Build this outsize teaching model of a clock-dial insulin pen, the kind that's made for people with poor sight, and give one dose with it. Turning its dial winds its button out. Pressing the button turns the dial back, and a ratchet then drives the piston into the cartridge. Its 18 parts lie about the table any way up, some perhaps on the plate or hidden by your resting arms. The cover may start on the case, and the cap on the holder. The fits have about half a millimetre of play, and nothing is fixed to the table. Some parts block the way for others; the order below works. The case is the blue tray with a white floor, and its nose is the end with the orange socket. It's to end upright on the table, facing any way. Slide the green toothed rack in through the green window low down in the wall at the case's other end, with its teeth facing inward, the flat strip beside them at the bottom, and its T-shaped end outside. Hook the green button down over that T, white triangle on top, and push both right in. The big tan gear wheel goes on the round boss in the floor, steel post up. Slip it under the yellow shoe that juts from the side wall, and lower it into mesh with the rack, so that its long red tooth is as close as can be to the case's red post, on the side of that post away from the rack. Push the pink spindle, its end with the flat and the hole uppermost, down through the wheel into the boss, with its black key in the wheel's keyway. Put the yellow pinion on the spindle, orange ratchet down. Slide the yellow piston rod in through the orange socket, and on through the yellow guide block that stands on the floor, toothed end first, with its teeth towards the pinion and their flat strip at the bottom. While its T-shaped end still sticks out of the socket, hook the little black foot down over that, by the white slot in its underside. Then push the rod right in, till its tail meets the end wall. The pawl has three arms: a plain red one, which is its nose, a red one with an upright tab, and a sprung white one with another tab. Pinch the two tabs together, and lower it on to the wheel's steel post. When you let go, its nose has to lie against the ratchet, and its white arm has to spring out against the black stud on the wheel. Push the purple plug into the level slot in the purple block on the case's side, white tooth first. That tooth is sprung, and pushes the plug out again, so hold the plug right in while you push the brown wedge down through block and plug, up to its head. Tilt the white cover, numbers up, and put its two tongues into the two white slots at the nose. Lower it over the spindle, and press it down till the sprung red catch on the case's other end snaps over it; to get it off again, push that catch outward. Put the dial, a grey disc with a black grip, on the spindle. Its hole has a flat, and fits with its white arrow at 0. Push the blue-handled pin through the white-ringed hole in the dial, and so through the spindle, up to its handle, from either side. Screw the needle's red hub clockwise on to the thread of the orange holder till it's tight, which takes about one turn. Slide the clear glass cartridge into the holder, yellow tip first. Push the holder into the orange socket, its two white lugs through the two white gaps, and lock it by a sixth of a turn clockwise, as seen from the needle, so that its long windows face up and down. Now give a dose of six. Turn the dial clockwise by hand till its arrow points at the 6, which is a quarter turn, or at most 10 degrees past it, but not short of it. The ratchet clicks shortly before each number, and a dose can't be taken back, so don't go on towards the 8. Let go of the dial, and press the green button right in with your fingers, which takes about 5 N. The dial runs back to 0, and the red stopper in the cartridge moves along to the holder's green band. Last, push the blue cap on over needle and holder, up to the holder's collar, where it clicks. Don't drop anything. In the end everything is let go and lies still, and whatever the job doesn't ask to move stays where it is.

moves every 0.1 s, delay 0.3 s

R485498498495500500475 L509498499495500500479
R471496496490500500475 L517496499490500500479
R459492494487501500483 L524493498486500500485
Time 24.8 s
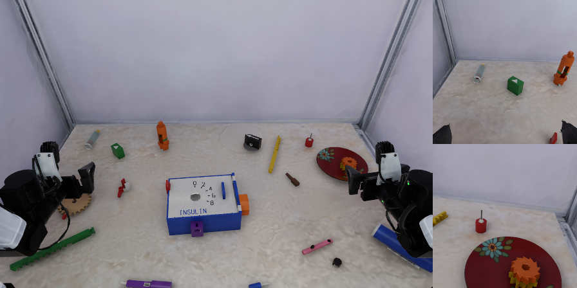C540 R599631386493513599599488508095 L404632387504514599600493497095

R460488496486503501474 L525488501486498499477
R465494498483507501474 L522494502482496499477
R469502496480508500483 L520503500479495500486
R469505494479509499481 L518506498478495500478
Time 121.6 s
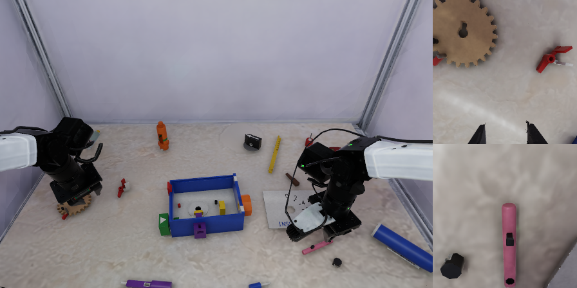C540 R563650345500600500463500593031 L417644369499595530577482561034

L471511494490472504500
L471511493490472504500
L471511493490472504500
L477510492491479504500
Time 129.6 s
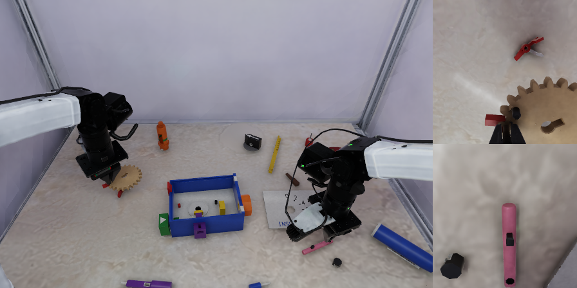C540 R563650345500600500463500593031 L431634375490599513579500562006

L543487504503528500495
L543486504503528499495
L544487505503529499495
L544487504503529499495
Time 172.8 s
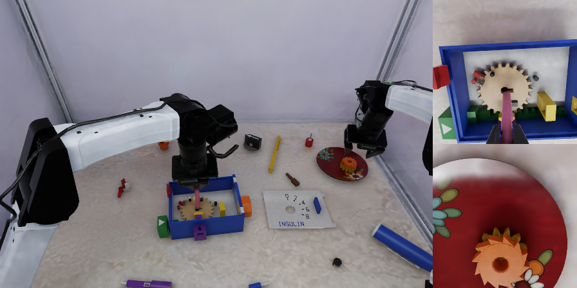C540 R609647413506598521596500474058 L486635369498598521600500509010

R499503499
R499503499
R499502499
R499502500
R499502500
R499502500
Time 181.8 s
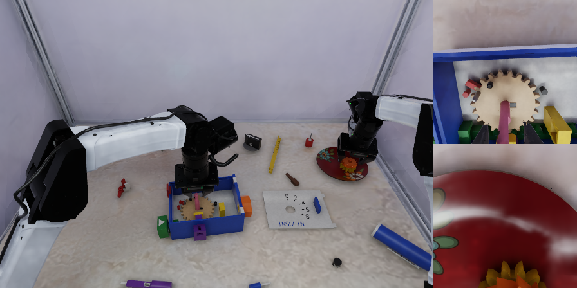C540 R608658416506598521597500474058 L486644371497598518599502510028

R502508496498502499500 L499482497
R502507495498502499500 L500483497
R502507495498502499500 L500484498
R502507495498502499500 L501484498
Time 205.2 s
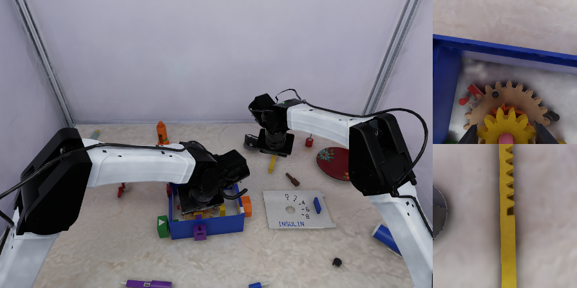C540 R547652422516587547595500467036 L486651370484587547595501530047

L499502501
L500502501
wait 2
L500502500500500500514
L500502500499500500511
L500501500499500500508
L498494498
L499490498
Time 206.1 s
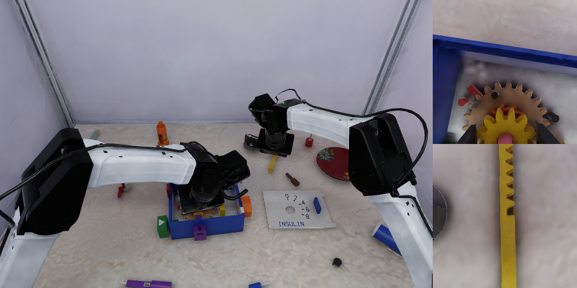C540 R547652422516587547595500467036 L486652371484586548595501530054

L499490498
L499490498
L499490498
L500478499
L501467499
L502454500
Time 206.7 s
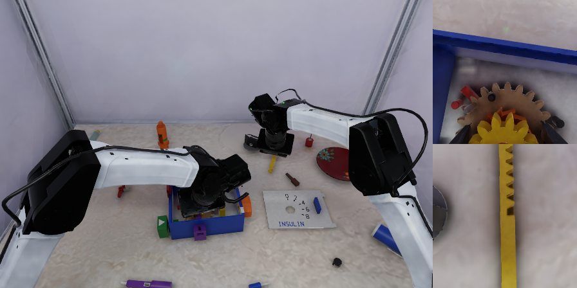C540 R547652422516587547595500467036 L486654371483586547595502530058

L504447501501501497500
L502438499501501498494
L499432497500501499494
L490434495495503499488
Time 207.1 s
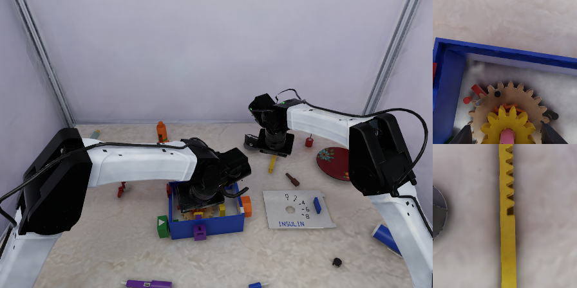C540 R547652422516587547595500467036 L486647371483586547595502530058

L480440493490505499488
L469464488483508499488
L463484487478511499488
L465511486477512498491
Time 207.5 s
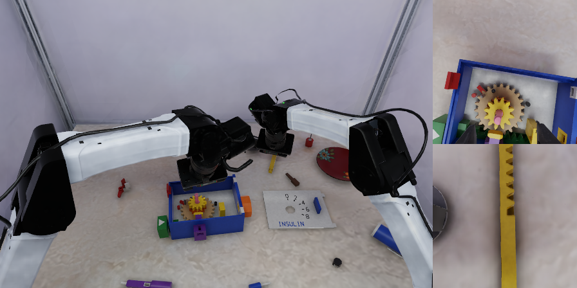C540 R547652422516587547595500467036 L487628372487586549595498530047

L473530484478513498495
L484538485481513498500
L497536491486512495500
L504528497491510493500
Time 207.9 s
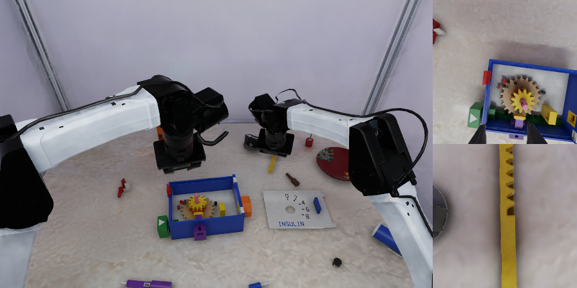C540 R547652422516587547595500467036 L475621370489593534596501526033

L504522499494508493500
L505515501496507493500
L505512502497506493500
L505511502498505494500
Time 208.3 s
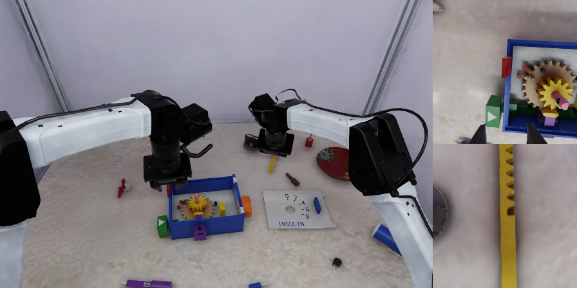C540 R547652422516587547595500467036 L469633366490598519598506519033

L504510501498505495500
L504509501498504495500
L504509501498504495500
L503509501498504496500
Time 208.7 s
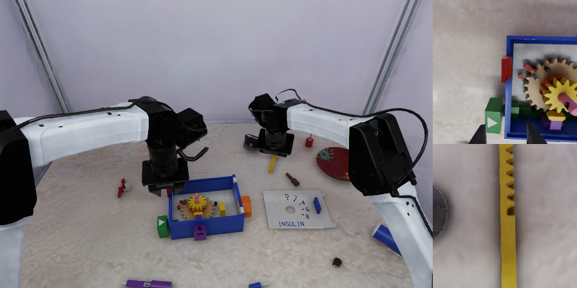C540 R547652422516587547595500467036 L468637366493599516599504516033

L503506501499504496500
L504503501499503496500
L505502501500503496500
L505500501500503497500
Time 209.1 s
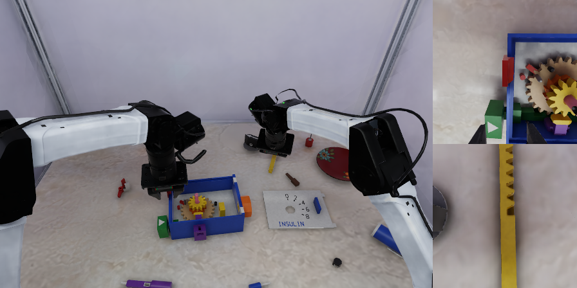C540 R547652422516587547595500467036 L468639365494599514599504515033

L504500501500503497500
L504500501500502497500
L504500501500502497500
L503501501
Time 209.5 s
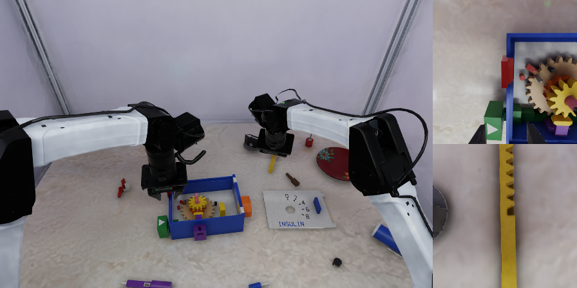C540 R547652422516587547595500467036 L468640366495599514599503514033

hold
hold
hold
hold
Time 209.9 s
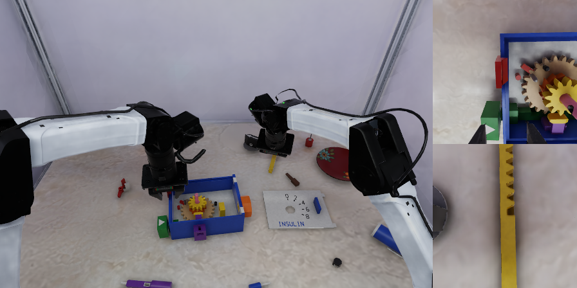C540 R547652422516587547595500467036 L469640366498599514599500512033

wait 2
R502511504 L498506501
R503520508 L498511502
R503527511 L498514502
R504528508 L499510503
R506533507 L501511504
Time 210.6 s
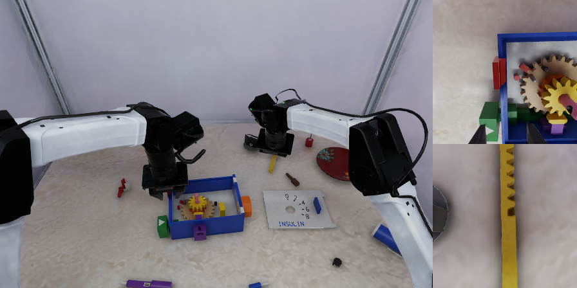C540 R547651422516586548595501467036 L469640366498599514599500512033

R505530506 L502513504
R504526507 L502515503
R503522506 L502513503
R502518505 L502513503
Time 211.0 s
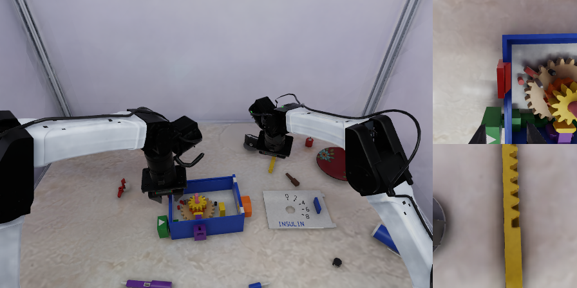C540 R548656425516586548594501467036 L468643366498599514599500512033

R502515504 L501514503
R501513504 L500516502
R502513504 L500518502
R502514504 L501517502
